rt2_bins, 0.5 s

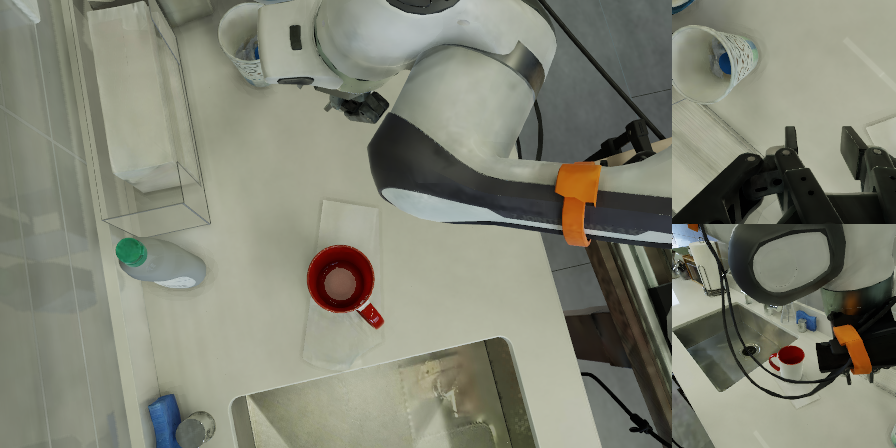R 494 -436 209, 16 -21 -96, -57 78 -27, 34. Camera 554 -162 889, -5 -17 -99, -96 28 0

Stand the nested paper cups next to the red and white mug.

0 133 94 116 126 128 139 152
